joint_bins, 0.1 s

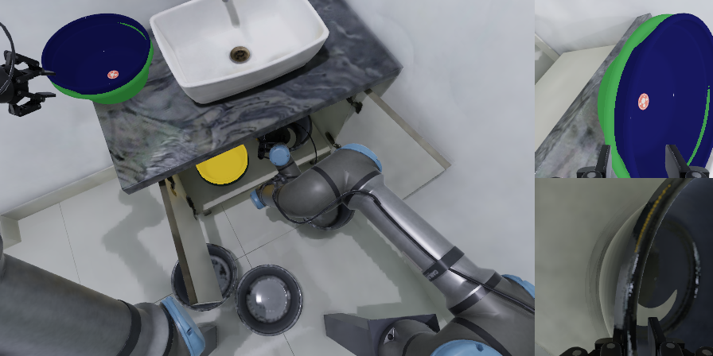R joints -60 -192 -52 1 69 -51, 794 -116 -459, 55 -9 -83, 80 -21 56, 22. L joints -50 -112 -102 -35 53 -32, 690 498 176, 62 -26 -74, 67 -31 68, 47. Camera 155 4 752, 38 -4 -93, -9 -100 0

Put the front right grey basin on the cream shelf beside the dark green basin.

128 129 125 129 128 128 92 128 128 128 128 128 128 139
